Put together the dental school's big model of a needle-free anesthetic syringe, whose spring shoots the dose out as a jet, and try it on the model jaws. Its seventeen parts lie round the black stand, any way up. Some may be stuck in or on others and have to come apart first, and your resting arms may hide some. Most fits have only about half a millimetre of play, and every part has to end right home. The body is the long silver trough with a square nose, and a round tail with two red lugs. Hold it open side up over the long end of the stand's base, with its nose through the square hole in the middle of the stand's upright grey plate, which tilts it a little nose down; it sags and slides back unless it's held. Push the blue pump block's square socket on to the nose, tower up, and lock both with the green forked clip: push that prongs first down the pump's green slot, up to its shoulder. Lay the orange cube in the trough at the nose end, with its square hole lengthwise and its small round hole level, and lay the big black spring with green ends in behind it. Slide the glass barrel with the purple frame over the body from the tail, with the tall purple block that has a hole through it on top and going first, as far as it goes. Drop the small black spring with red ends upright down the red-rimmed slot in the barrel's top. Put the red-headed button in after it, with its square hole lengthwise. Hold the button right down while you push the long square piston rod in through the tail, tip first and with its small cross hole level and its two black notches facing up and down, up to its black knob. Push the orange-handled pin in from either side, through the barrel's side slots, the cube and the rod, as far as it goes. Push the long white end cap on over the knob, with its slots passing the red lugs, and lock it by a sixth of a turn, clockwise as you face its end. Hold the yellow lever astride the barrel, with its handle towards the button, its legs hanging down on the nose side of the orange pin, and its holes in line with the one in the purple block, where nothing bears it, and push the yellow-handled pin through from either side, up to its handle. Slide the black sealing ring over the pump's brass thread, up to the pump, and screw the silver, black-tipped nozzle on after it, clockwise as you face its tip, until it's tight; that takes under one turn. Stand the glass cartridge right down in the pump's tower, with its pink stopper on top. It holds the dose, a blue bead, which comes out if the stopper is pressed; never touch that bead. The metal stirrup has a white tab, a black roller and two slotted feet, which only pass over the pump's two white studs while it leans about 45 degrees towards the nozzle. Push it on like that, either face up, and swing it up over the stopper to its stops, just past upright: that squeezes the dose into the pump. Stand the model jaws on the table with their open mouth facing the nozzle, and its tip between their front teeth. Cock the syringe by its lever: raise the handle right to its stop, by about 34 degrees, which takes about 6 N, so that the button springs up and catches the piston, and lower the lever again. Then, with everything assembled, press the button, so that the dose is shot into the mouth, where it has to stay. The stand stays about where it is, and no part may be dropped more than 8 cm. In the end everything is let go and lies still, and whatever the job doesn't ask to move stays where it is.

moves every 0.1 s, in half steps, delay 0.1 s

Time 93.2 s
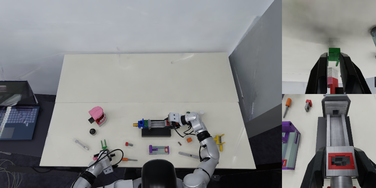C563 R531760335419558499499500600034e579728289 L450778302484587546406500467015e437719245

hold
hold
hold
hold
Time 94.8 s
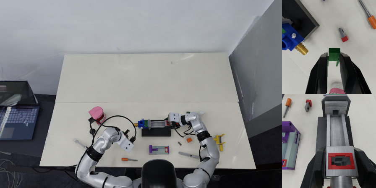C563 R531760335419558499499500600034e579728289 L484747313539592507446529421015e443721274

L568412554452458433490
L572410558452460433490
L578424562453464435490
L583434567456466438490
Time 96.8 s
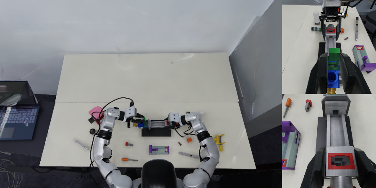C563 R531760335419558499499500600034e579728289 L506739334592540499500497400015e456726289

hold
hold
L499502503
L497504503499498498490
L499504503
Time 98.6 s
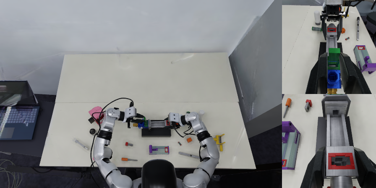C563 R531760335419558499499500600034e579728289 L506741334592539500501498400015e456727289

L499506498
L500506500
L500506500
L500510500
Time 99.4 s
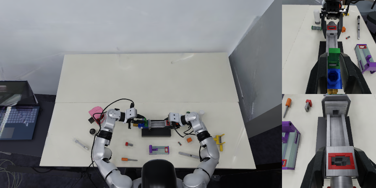C563 R531760335419558499499500600034e579728289 L506744334592538500501498400015e456727288

L499520498
L501520497
L502522499
L502522499
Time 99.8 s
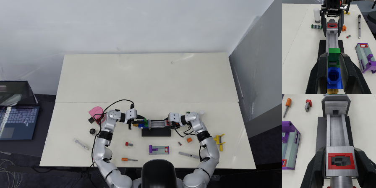C563 R531760335419558499499500600034e579728289 L506746334592538500501498400015e456728288

L500520500
L499518498
L499520498e498496501
L502522499e498496501
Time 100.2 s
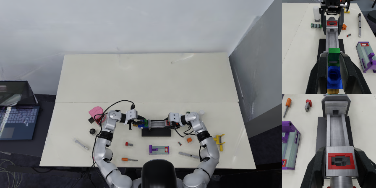C563 R531760335419558499499500600034e579728289 L507748334592538500501499400015e457729288

L501524497
L499512498
L497506499
L497504499
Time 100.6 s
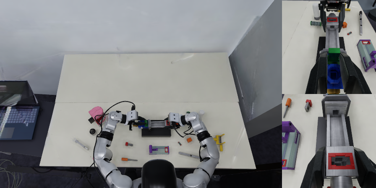C563 R531760335419558499499500600034e579728289 L507751334592539500501498400015e457729288

L497506499
L497506499
L497504499
L497506499
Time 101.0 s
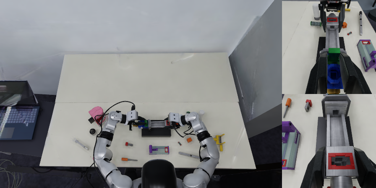C563 R531760335419558499499500600034e579728289 L507751334592539500501498400015e457729288

L499504498
L499504498
L499504498
L499504498
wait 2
R500500500500500500514 L500500500500500500514
R500500500500500500508 L501496502502500499508
R500500500500500500506 L501496502501500497505
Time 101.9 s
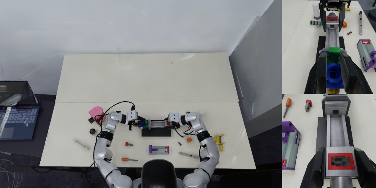C563 R530760334418558499498500600042e579728289 L507752334592540500502496400024e456729288

R508500503 L502488504
R507500501 L502488504
R505500502 L504488505
L504488505
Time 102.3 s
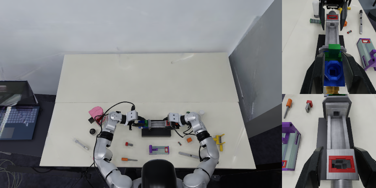C563 R531760334419558499499500600042e579728289 L507752334592540500502496400023e456729288

L503490503
L503490501
L503494501
L502496499
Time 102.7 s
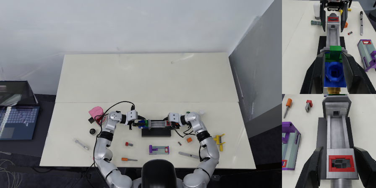C563 R531760334419558499499500600042e579728289 L507751334592538501502498400023e457729288

hold
hold
hold
hold
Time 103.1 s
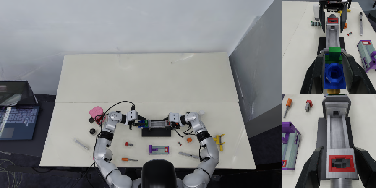C563 R531760334419558499499500600042e580727289 L507751334593538501502498400023e456729288

R500482500 L489496500
R497466499 L478494500
R495448498501502502500 L471490499
R494438496 L468488501
R517432495500518506500 L472488501
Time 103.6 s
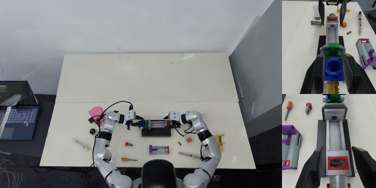C563 R531753335420559501501499600042e583724288 L503749334592538501502498400023e455728288

R539430494501532508500 L477490501
R558454484505554511500 L485494500
R562478476506568515500 L492496501
R565514468506574515500
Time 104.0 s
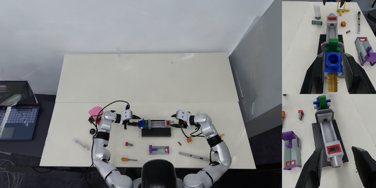C563 R544748333423558527533499595042e591721277 L500748334593538501502498400023e455727287

R560528468511574515500
R566546466512572512500
R572558461510570509500
R572554459511562506500
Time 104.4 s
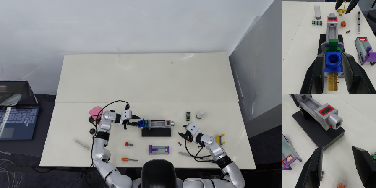C563 R558761324442556559572501569042e598723256 L500748334593538501502498400023e454727287

R566550457510554504500 Le496488502
R557540461511542500500 Le496488502
R549536462510532498500 L499504498
R537532465506524498500 L500506500
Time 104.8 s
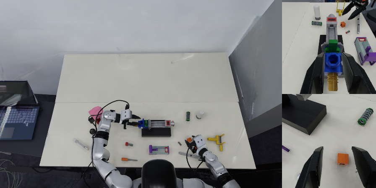C563 R568770316460552576589501546042e597725242 L500748334593538500501498400023e454726288

R534532466504520498500
R521520478501512497500
R511514485
R503508488
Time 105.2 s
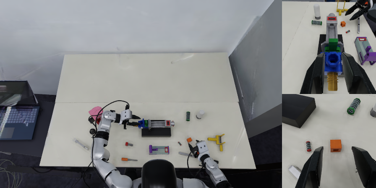C563 R572772314467550580593500538042e595727237 L500748334592538500501498400023e454726288

R502508488
R502508488
R502508488
R501506491
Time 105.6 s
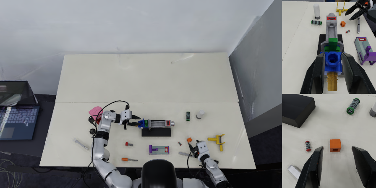C563 R572773313468551580593500537042e595727236 L500748334593538500501498400023e454726288

R498504494
R498502496
hold
hold
